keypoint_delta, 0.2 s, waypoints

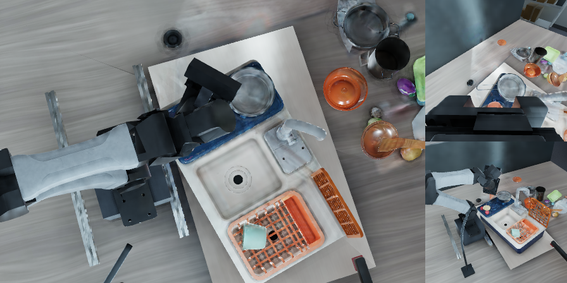R -12 1327 259, 34 68 65, 87 3 -49, 28. Camera 1525, 0 99 14, 100 0 0

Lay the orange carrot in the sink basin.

R519494470535505483519503474
